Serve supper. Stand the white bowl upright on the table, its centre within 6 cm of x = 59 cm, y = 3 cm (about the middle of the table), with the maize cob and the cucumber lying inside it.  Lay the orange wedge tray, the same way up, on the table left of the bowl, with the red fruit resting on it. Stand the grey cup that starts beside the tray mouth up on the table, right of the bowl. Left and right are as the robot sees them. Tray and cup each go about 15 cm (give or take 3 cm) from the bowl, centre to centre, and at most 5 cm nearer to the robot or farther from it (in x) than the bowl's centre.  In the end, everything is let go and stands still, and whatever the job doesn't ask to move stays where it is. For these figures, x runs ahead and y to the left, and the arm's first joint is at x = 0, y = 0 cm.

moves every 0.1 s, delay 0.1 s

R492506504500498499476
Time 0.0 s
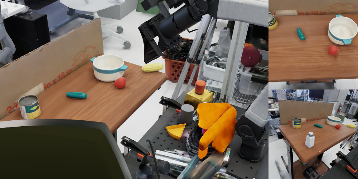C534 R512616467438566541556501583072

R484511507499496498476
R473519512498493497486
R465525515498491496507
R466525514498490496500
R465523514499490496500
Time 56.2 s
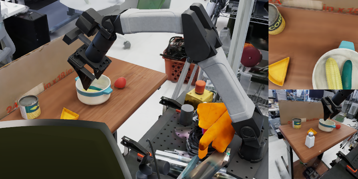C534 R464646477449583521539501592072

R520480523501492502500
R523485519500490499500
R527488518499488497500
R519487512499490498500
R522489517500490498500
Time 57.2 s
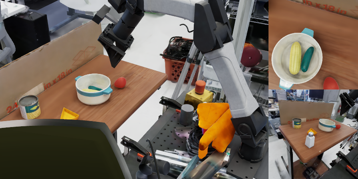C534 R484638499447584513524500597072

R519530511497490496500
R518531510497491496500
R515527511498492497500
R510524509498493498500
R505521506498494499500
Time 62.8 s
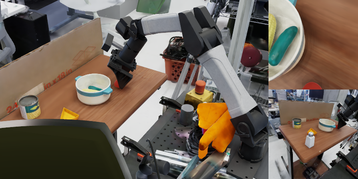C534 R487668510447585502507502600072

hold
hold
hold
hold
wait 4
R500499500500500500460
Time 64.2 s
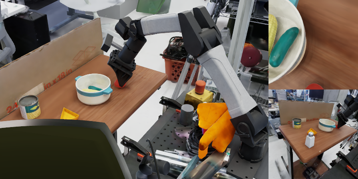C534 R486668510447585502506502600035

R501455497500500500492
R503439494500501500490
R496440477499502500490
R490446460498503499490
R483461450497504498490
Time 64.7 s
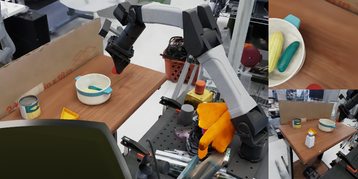C534 R483654510445584503507501600035

R478467452499504499490
R478471459501505500490
R490476477502506500490
R491479482502507500490
R487481480502507501490
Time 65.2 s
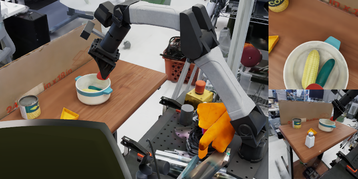C534 R472649491447585500506505600035

R481482476503507501490
R484481480503505502490
R479483478504504503490
R477485480504505503490
R473487479504506503490
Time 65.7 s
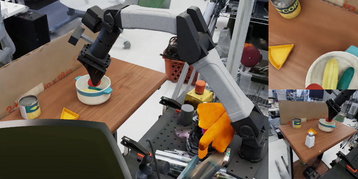C534 R465649480449586500510505599035

R480488487504506503490
R477495485503505502490
R477505483502506500490
R474508480501506500490
R482507484501505500490
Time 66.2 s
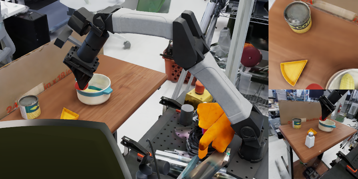C534 R455647471446584504512503599035

R481509483501505500490
R480510486502506500490
R477512488502506501490
R482511490502505501490
R489513494502504500490
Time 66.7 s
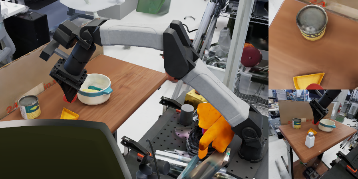C534 R447654462448585504515504599035

R493511500502504501490
R495511505502504501490
R497514506502504501490
R498514505502503500490
R499511504502503500490
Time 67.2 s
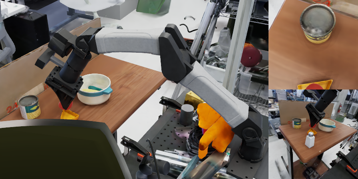C534 R444658460447585505517504599035

R499508504502503500490
R499508503
R500510502
R500511501
R501510501
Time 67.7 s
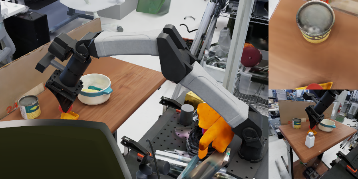C534 R443661460447584507518504598035

R501507502
R501505502
R501504502
R502504502
R502504502
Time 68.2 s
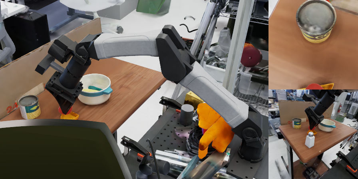C534 R443662460447584507518503598035

R502504501
R501502501
hold
hold
hold
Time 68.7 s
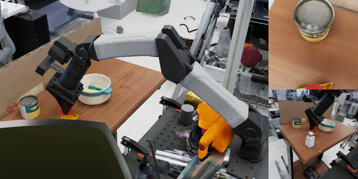C534 R443663461448585509519502598035

R500500500500499500526
R500500500500500500526
R500500500500500500520
hold
hold
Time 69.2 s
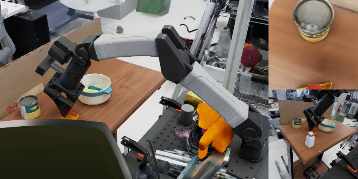C534 R443663461448585509520502598061

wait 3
R501489500
R502477499499499499500
R514462499499498497500
R526450499499497495500
R543462500498496491500
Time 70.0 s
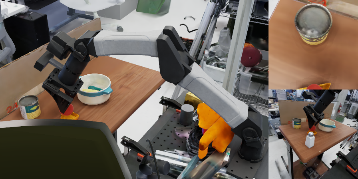C534 R444658461449585508519502598060

R554468502498495490500
R558470504499495491500
R542471506500497495500
R537475507500496496506
R538480505500496496506
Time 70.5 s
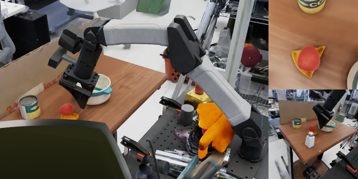C534 R460655462460592505516501599061

R549484504499495493505
R537481503499496496500
R536478506500496497500
R538479506500496497500
R547482504500495494500
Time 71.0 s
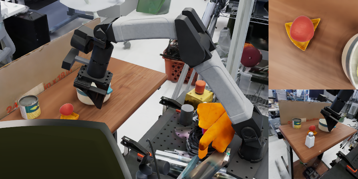C534 R473656462470595502513502599065

R535481504500496496500
R536482505500496495500
R540484505501496494500
R550486504500496492500
R540484504500497494500
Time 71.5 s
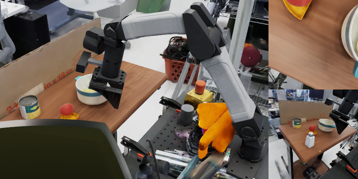C534 R487657463480598499509503600065

R538484506501497494500
R540485506502496494500
R549488504502496491500
R539486505502497493500
R538485506502497493500
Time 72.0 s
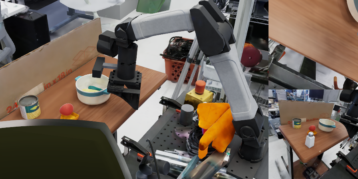C534 R504658464494600497507503600065

R540487506502496493500
R550488505501496491500
R540487505501497493500
R539486506502497493500
R540487506503496493500
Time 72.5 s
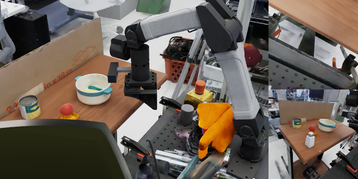C534 R517659465505600496505503600065

R548488505502496491500
R538487506502497493500
R537486507502496493500
R537487506503496493500
R540487505502495493500
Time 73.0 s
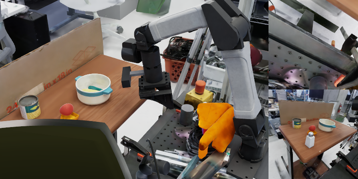C534 R531659466517599497502503600065

R537486506503496494500
R531486507503497496500
R525487505503497497500
R521488504502497497500
R518488504502497498500
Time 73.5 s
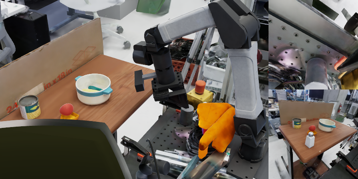C534 R543659467525597498499502600065

R516488504502498498500
R515488503
R515488503502499499500
R515488502
R512488503502498500500
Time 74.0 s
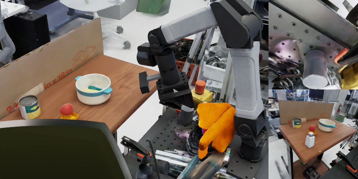C534 R547659467529596499498502600065

R509488502
R506489502
R505489501
R505489501
R505489501
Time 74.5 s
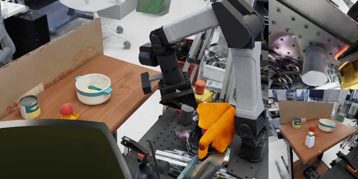C534 R549659468530595500497502600065

R504491501
R504495500
R502499500
hold
hold
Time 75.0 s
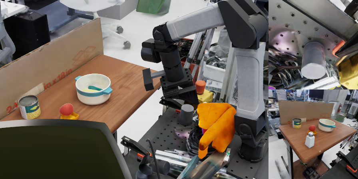C534 R550656468529596501496500600065

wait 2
R494512500500500499500
R489522500500500498500
R489523500
R489527500
R490526500
R491525501
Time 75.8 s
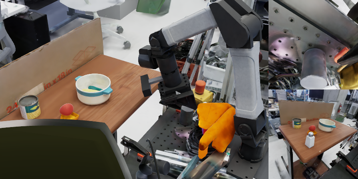C534 R549661468531595500495501600065

R491524501
R491521501
R492516501
R493515500
R494515499
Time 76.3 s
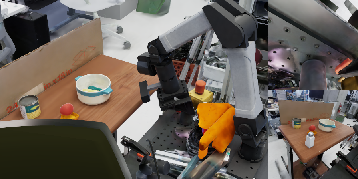C534 R548667468531595500496501600065

R494516499
R494516499
R494515499
R495512499
R495509499
